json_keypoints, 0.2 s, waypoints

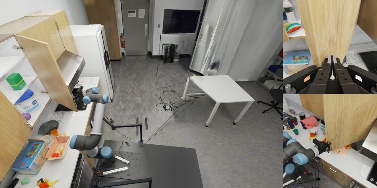R 296 -367 871, 90 -13 -42, -15 -99 0, 2. Camera -315 737 1821, -7 -76 -65, -100 9 0
{"arm": {"points": [188.1, -350.5, 921.6, 297.3, -355.9, 870.8, 294.0, -377.4, 870.7]}}

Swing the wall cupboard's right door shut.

{"arm": {"points": [237.3, -278.4, 922.3, 345.7, -292.1, 871.6, 341.4, -311.6, 871.6]}}
